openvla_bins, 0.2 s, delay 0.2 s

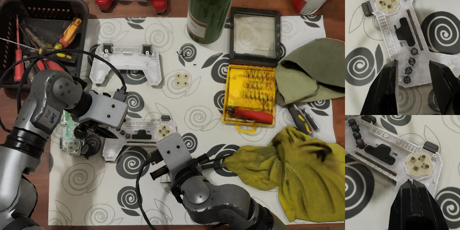R -12 64 799, -37 -51 78, 87 -48 10, 0. L -112 26 783, 53 42 74, -35 90 -26, 33. Camera 812, 0 -20 -98

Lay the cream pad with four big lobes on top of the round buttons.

128 128 128 128 128 128 0 136 120 124 128 122 105 107
